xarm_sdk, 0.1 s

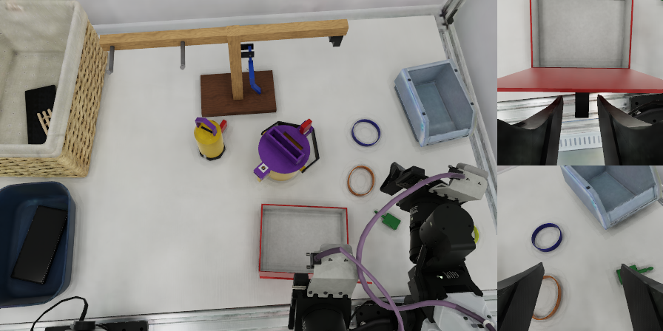R 272 -348 103, 92 -32 -24, -36 -92 -15, 80. L 67 -103 163, 69 -8 -72, -10 -100 1, 34. Camera 68 -4 811, 33 -1 -94, -7 -100 -1
right.set_servo_cartesian([272.2, -347.9, 102.7, -147.4, -73.7, -53.1])
right.set_gripper_position(850)
left.set_servo_cartesian([66.9, -102.7, 163.0, 178.9, -43.7, -4.7])
left.set_gripper_position(357)

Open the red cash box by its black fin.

right.set_servo_cartesian([272.3, -348.0, 102.9, -147.5, -73.7, -53.1])
left.set_servo_cartesian([93.6, -110.5, 151.1, 178.9, -35.9, -6.6])
left.set_gripper_position(356)
